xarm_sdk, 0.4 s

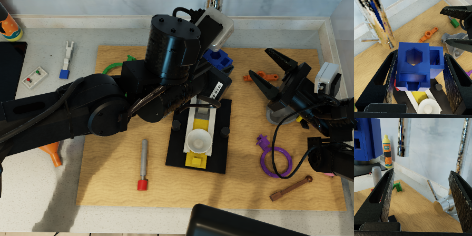R 528 -22 221, 35 90 27, 93 -36 -2, 60. L 471 67 279, 77 -37 -52, -43 -90 -1, 46. Camera 194 62 706, 34 10 -93, 27 -96 0
right.set_servo_cartesian([527.5, -22.2, 220.7, -5.0, -74.1, -106.2])
right.set_gripper_position(549)
left.set_servo_cartesian([471.4, 67.5, 279.0, -179.4, -58.9, -26.1])
left.set_gripper_position(422)

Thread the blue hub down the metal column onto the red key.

right.set_servo_cartesian([527.5, -22.2, 220.7, -5.1, -74.1, -106.0])
right.set_gripper_position(553)
left.set_servo_cartesian([479.8, 66.5, 275.1, -179.0, -59.7, -26.0])
left.set_gripper_position(296)
